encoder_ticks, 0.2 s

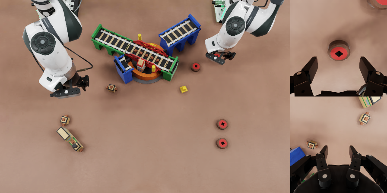R joints 6 11 20 -119 -7 130 19, 522 -287 193, 2 -3 -100, 19 -98 4, 56. L joints -53 -1 26 -161 4 144 3, 274 397 58, -22 14 -97, -55 -84 1, 76. Camera 859 22 1059, -33 -1 -94, 0 100 -1
2113,2171,2276,689,1966,3527,2263,56,1445,2034,2343,221,2094,3689,2079,76

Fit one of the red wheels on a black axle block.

2078,2271,2221,758,1974,3555,2295,55,1445,2034,2343,221,2094,3689,2079,76
